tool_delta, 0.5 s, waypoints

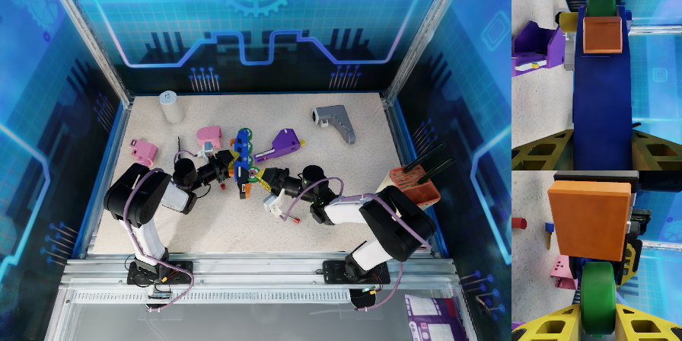R 2 795 427, -91 15 40, -16 -99 1, 20. L -75 803 503, 85 1 53, 1 -100 1, 33. Camera 951, -1 87 49, 100 2 0

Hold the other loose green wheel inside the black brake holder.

R509499501499504501486 L494501501499497500486
